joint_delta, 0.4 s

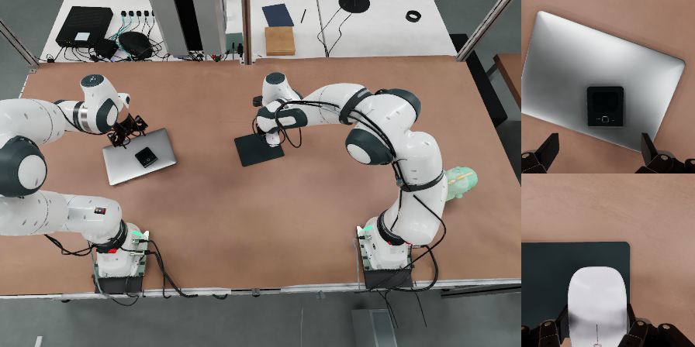R joints 61 30 -18 -109 14 137 20, 449 -89 79, -1 1 -100, 27 -96 -1, 62. L joints -7 -17 0 -158 0 140 -47, 378 487 159, 0 0 -100, 65 -76 0, 89. Camera -292 -11 1208, 44 -2 -90, -3 -100 1

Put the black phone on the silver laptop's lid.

R487543520511510532497460 L500500500500500500500501
